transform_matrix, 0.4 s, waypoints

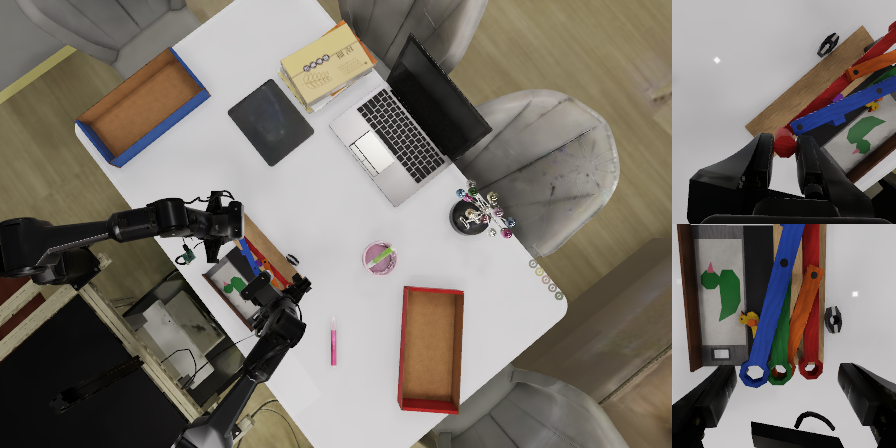R 373 -126 95, -1 26 -97, 100 4 0, 89. L 383 71 119, 19 -20 -96, -66 -75 3, 18. Camera 533 -142 1063, 6 7 -100, 77 -64 0
right matrix: -0.043 0.999 -0.007 0.373 0.965 0.044 0.259 -0.126 0.259 0.005 -0.966 0.095; gripper: 0.089
left matrix: 0.727 -0.659 0.191 0.383 -0.628 -0.751 -0.204 0.071 0.278 0.029 -0.960 0.119; gripper: 0.018

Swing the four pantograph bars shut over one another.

right matrix: -0.043 0.999 -0.005 0.372 0.968 0.043 0.245 -0.127 0.245 0.005 -0.969 0.090
left matrix: 0.728 -0.658 0.192 0.383 -0.627 -0.752 -0.204 0.071 0.278 0.028 -0.960 0.119; gripper: 0.000
